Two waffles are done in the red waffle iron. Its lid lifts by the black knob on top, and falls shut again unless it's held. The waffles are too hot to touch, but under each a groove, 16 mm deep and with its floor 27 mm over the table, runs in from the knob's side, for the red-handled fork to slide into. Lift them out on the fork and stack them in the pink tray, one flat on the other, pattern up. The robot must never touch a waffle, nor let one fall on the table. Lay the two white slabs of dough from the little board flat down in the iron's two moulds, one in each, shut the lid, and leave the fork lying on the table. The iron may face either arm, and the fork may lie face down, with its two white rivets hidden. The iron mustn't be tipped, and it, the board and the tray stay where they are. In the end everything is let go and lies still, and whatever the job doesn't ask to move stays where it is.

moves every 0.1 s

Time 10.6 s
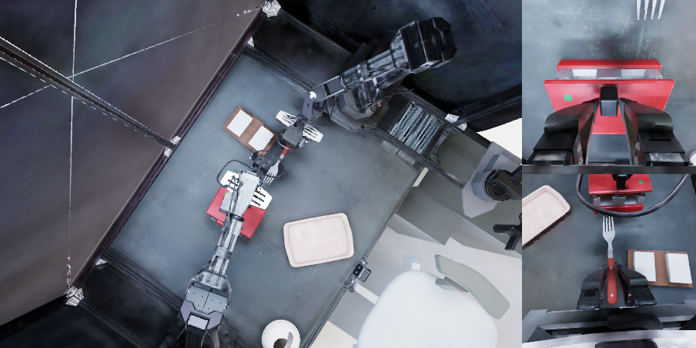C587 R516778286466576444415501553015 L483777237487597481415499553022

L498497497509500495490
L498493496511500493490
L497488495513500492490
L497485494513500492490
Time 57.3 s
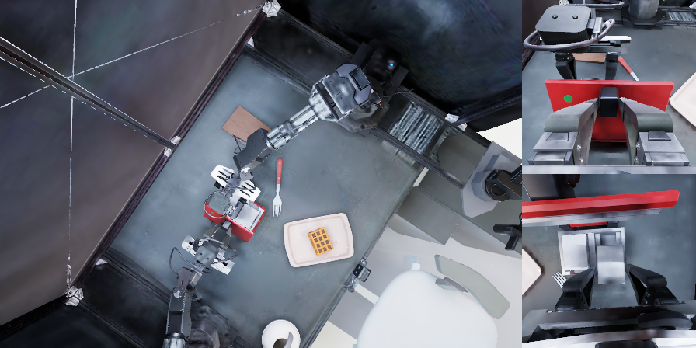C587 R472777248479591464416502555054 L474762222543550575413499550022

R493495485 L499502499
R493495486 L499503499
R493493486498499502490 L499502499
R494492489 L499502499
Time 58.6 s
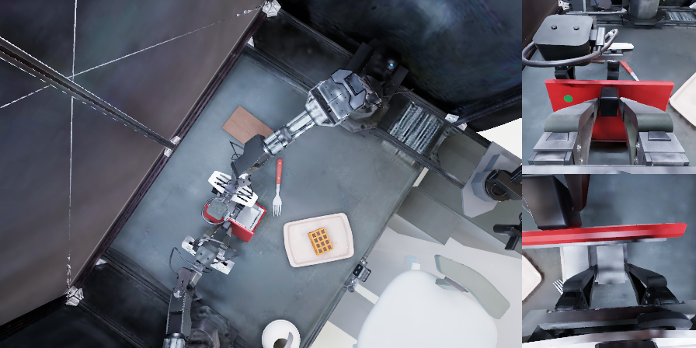C587 R469778243478590463416501554054 L474762222543550575413499550022

R499497500 L499502499
R499496500 L499503499
R500497500 L499503499
R500498500 L499502499
L499502499
L499502499
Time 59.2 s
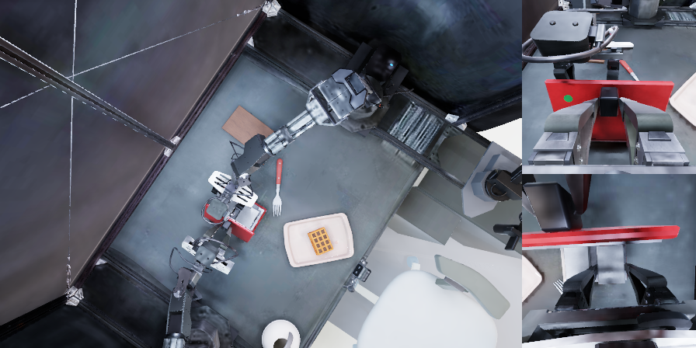C587 R469777243477590462416501554053 L474762222543550575413499550022

L499502499
R500503500 L499502499
R500505499 L499502499
R500507499 L499503499
R500509498500499499490 L499502499
R499509496 L499502499
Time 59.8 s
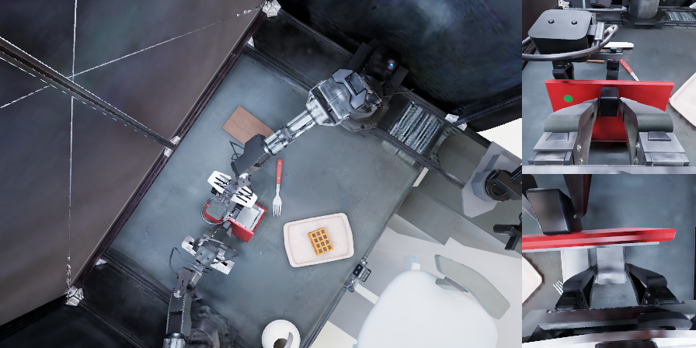C587 R469777243476589462416501554053 L474762222543550575413499550022

R498510495 L499502499
R499509495 L499502499
R500510498 L499503499
R501510499501499498514 L499502499
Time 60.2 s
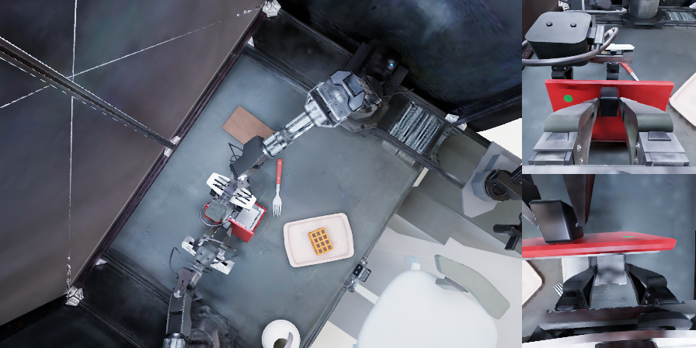C587 R468777242476589461416501554054 L474762222543550575413499550022

R501510500501500498510 L499503499
R501510501501500498509 L499502499
R501509501 L499502499
R501507501 L499502499
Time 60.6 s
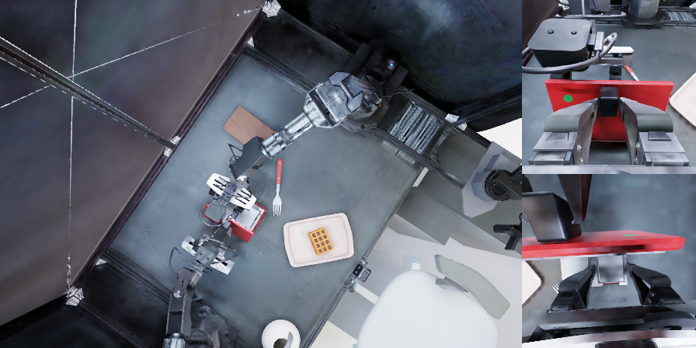C587 R468778242477589462416501554062 L474762222543550575413499550022

R501504500 L499502499
R500502500 L499503499
L499502499
L499502499
R501492502 L499502499
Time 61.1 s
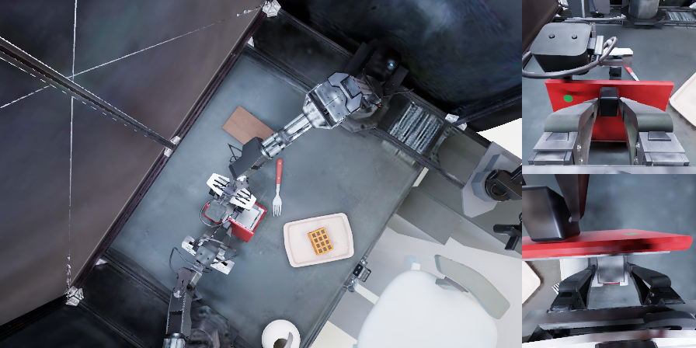C587 R468779242478590462416502554062 L474762222543550575413499550022

R503484504 L499502499
R510474517 L499502499
R515465528 L499502499
R518469537 L499502499
